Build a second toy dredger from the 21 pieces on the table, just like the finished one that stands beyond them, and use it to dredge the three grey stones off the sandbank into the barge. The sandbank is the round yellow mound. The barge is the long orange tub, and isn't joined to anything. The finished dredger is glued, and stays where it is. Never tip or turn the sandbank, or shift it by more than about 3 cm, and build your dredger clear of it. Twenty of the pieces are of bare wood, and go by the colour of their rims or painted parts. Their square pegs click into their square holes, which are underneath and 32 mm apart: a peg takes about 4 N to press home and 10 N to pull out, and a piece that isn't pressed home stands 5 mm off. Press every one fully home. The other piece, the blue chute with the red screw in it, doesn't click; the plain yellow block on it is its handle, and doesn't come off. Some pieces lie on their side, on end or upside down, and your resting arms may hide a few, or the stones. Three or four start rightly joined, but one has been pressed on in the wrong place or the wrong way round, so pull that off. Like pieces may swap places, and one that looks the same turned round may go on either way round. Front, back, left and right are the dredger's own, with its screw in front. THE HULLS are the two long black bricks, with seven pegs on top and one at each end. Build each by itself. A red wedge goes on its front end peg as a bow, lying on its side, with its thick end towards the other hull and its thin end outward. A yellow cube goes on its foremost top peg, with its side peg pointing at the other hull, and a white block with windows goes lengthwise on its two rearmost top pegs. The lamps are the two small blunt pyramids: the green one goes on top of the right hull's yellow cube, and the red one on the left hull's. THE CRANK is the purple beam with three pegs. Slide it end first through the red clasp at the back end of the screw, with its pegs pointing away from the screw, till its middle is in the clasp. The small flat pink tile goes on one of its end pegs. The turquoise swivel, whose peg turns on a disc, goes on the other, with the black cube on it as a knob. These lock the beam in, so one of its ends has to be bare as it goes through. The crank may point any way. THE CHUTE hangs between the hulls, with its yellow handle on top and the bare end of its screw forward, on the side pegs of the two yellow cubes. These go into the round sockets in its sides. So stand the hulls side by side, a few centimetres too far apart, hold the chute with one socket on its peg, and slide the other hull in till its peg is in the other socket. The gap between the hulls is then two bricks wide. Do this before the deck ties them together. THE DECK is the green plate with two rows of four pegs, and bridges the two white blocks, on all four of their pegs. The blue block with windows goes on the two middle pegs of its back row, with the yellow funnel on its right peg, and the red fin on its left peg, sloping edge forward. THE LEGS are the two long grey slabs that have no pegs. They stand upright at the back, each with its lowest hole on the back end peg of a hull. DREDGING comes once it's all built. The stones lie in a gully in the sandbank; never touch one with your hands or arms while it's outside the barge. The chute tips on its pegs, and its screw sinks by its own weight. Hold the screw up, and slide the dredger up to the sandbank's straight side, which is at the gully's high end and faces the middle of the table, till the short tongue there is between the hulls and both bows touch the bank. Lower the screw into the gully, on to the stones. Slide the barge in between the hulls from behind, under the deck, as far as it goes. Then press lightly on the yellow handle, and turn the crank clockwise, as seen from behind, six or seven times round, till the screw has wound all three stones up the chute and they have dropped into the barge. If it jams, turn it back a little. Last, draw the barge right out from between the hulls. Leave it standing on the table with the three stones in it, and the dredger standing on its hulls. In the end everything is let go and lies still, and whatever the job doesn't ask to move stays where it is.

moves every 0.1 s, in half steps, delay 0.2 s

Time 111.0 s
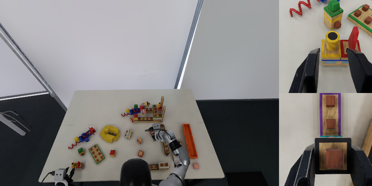C547 R528739364483587546593499536031e556695308 L393733309503551586600500497032e430712242

R501518490496498499490
R501520487493500499490
R504524484491500497490
R503524483491500497490
